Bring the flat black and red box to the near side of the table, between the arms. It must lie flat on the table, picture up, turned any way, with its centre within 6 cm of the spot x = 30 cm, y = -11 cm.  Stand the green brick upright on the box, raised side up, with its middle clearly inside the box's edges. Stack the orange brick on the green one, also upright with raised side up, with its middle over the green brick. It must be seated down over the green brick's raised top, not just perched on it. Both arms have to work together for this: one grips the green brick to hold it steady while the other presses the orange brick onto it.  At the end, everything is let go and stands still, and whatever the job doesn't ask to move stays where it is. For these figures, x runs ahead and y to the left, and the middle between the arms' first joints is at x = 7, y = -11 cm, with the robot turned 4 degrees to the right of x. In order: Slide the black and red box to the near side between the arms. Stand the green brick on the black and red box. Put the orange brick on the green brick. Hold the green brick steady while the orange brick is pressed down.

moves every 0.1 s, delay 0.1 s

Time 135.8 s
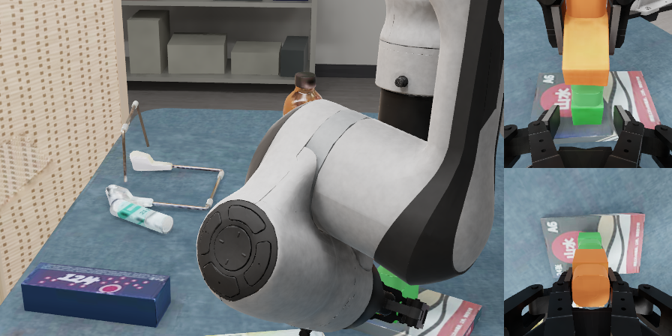C523 R544597422495599491583500444029e618457473 L540614416546557568583500444048e558468372

L500501500500500500460
L500501500500500500471
L500501500500500500471
L500501500500500500471
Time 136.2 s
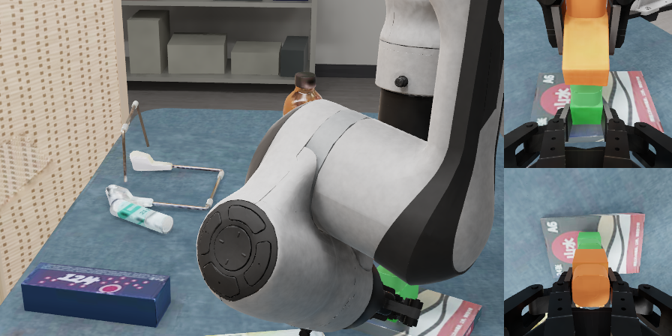C523 R544597422495599491583500444029e618457473 L540614416546557568583500444029e558468372

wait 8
R501503502
R501507503
R501510503
R501513503
R501515503
R501517503
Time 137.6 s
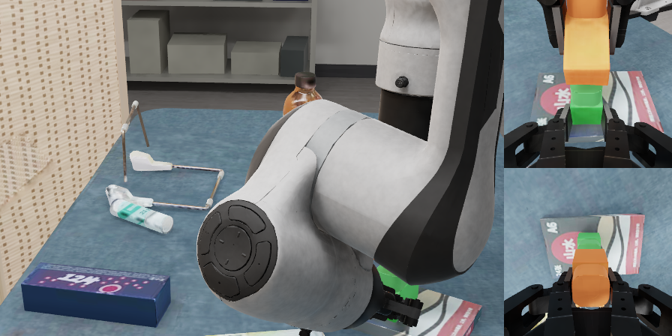C523 R544597423495599491583499444029e618457473 L540614416546557568583500444029e558468372

R500519502
R500520502
R500521501
R500521502
